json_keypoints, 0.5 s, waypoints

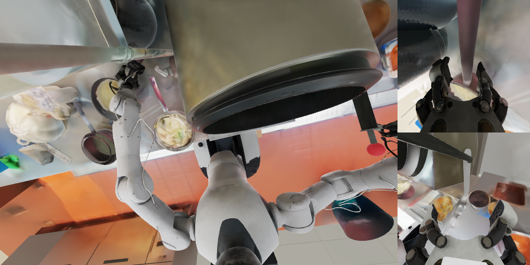R 353 -549 402, 84 48 -27, 49 -87 -1, 121. L 661 337 101, 49 13 -86, -72 -50 -48, 57. Camera 641 -74 956, -39 18 -90, -28 -96 -7
{"right": {"points": [252.4, -605.7, 435.5, 318.1, -487.4, 403.3, 387.3, -609.8, 401.7]}, "left": {"points": [602.7, 321.5, 205.1, 633.3, 317.9, 82.9, 688.8, 355.9, 119.8]}}

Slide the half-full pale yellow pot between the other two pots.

{"left": {"points": [605.7, 322.2, 185.8, 656.9, 331.9, 77.2, 671.4, 341.9, 86.8]}}
